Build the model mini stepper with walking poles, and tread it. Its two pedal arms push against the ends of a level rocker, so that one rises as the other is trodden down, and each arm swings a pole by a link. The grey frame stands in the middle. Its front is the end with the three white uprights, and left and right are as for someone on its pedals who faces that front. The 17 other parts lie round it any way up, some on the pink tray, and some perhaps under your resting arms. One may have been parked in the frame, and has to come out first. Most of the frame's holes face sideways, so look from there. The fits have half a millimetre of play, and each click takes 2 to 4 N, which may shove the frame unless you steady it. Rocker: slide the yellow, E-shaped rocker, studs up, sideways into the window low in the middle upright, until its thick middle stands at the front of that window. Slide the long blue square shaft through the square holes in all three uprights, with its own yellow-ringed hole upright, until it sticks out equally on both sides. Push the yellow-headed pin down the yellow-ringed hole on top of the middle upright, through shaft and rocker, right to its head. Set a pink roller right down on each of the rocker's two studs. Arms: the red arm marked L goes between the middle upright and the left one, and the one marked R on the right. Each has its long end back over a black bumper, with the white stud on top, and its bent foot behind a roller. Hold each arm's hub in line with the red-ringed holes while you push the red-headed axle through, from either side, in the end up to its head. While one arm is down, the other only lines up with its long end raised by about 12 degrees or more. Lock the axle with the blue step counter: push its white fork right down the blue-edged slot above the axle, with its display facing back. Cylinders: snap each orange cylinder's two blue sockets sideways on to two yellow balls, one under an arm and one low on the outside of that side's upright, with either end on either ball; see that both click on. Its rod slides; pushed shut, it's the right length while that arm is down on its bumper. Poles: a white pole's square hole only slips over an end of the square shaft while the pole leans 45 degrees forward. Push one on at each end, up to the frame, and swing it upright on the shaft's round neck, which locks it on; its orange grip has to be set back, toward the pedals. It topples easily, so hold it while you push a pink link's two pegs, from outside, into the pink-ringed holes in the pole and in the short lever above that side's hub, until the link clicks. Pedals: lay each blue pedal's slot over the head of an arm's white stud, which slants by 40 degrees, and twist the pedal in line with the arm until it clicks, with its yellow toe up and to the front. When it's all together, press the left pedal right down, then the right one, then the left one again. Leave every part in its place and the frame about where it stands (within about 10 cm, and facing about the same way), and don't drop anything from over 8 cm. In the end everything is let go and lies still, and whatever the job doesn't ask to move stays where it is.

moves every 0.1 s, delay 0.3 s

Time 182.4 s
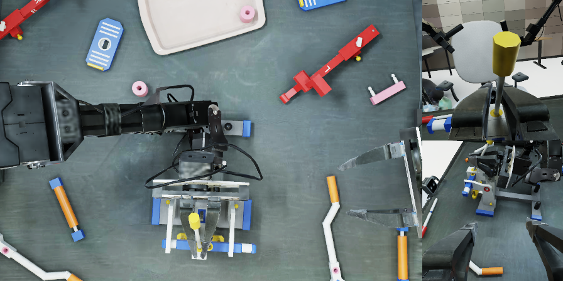C588 R551671238409538485483501599058 L499682211495480402400503504003

L500492501506499498500
L500492501506499498500
L500492501506499498500
L500493501506500498500
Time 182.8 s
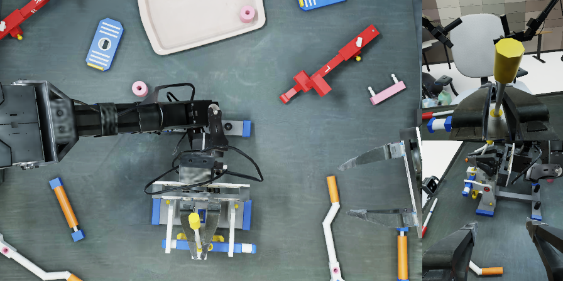C588 R551671238409538485483501599058 L499682211495486401400503505003

L500492502506500499500
L501492502506499499500
L501491502506499498500
L501492502506499498500
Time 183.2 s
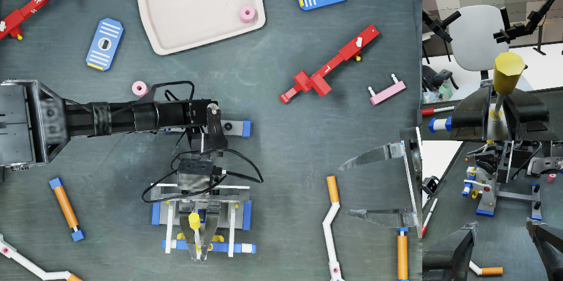C588 R551671238409538485483501599058 L499681211495493400400503505003

L501492502506499498500
L500493501506500498500
L500492501506500498500
L500492501506500498500
